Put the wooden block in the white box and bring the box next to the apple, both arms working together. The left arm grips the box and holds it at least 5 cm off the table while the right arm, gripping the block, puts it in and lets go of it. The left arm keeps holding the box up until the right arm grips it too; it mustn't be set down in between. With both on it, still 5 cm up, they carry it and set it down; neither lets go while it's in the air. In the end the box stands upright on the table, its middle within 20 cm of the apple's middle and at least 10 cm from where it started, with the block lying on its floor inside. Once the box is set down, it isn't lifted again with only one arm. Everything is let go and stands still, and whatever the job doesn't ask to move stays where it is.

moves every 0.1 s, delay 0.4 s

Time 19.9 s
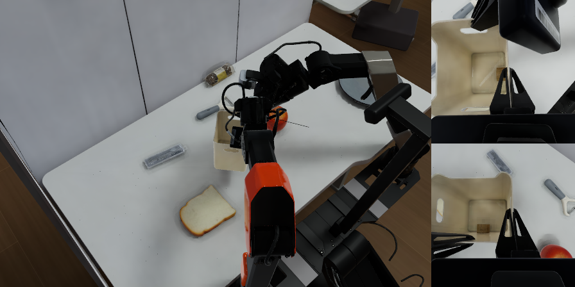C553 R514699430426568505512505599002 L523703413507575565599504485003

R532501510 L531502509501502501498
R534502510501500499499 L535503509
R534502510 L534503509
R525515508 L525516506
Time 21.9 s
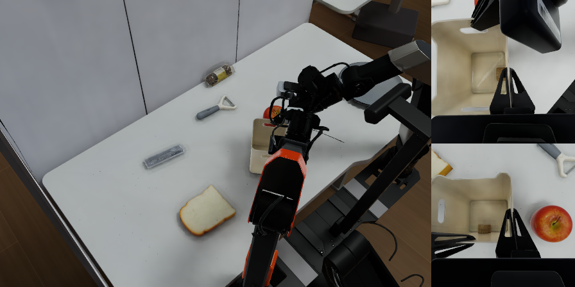C553 R540716438426567506513504599002 L549721421508574567599503484003

R501502500 L500504498
R501503499 L500504498
R500502499 L500504498
L500503498
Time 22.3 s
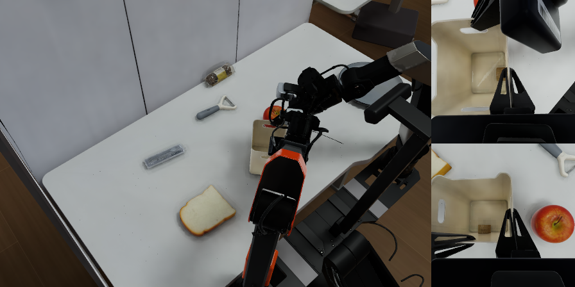C553 R540717438426567507513504599002 L549722421508574567599503485003

L500503498
L500503498
L500503498
L500503498
L500503499
R500501500500500500523 L500503499499501500522
R500501500500501500523 L500503498499501500522
R500500502501501500517 L499502498499500500515
R500497502
R500496501 L500498501
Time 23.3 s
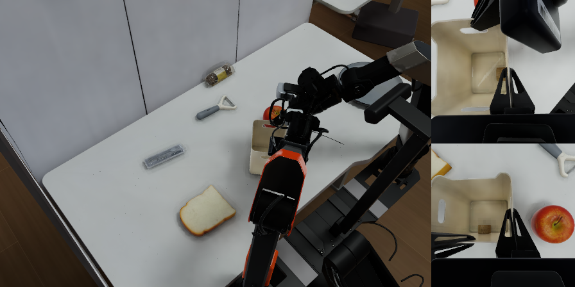C553 R540717438426567506512505599005 L549722421508574567599504484006

R500497501
R500498501
R505492500 L500491495
R511485499 L499484490
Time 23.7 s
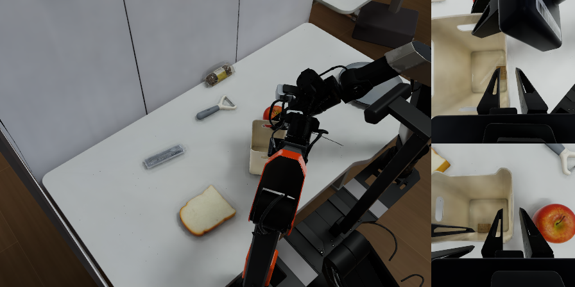C553 R540718438427568506512505599024 L549723421508574566599504484024

R518477498 L498475484
R521473497 L499469480
R523472497 L499468477503500499500
R524473497 L498469476503500499500
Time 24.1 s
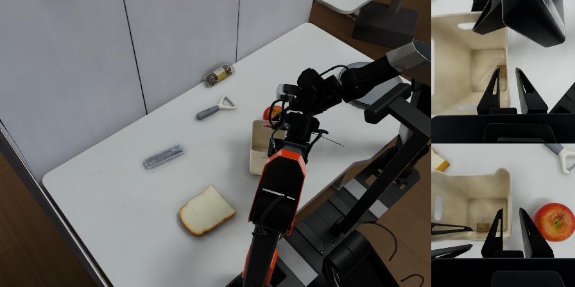C553 R542718438427568506513504599024 L549722419507575565599504484024

R521479497 L498475479
R517483498 L498479483503500499500
R509491498 L499487491
R503496499 L500492497
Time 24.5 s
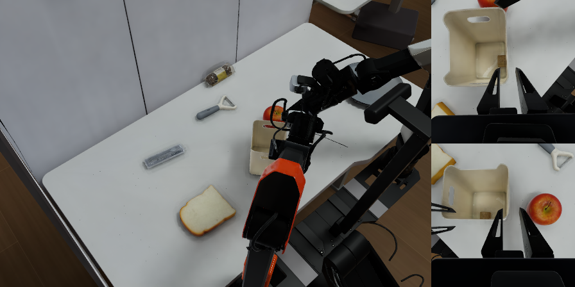C553 R550709437428569507513504599024 L548714411508576565599504483024

L500495500
L500497500
L500497500
L500498500
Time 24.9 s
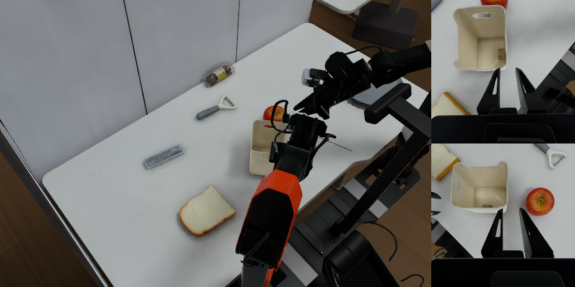C553 R555704437427568507513504599024 L547709406508575566599504483024

hold
hold
hold
hold
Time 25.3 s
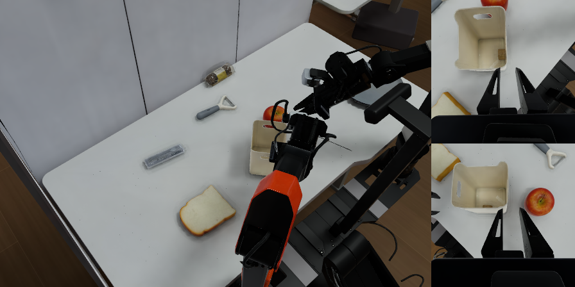C553 R555703437427568507513504599024 L547708406508575566599504483024

hold
hold
hold
hold
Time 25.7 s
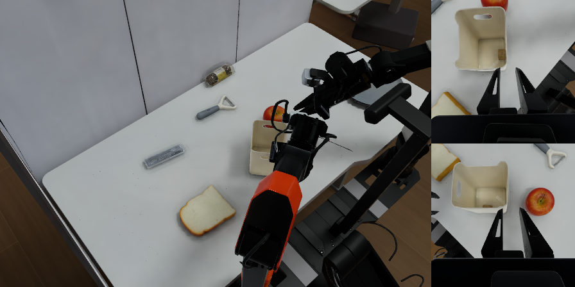C553 R555703437427568507513504599024 L547708406508574566599504483024

hold
hold
hold
hold
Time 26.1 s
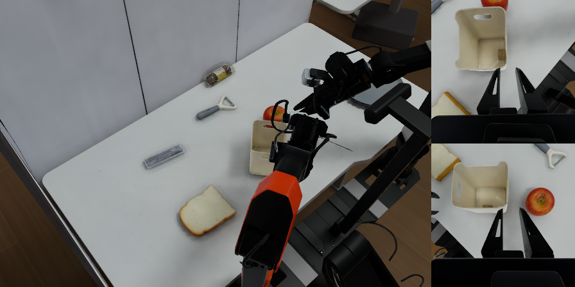C553 R555703437427568507513504599024 L547708406508574566599504484024

hold
hold
hold
hold
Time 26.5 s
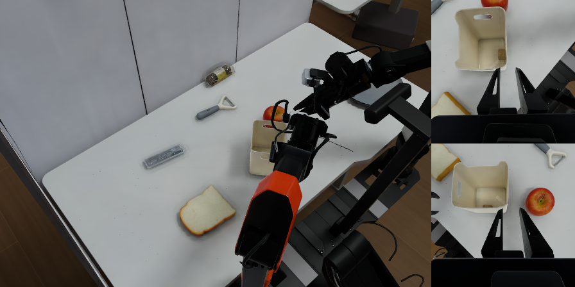C553 R555703437427568507513504599024 L547708406508574566599504484024

done
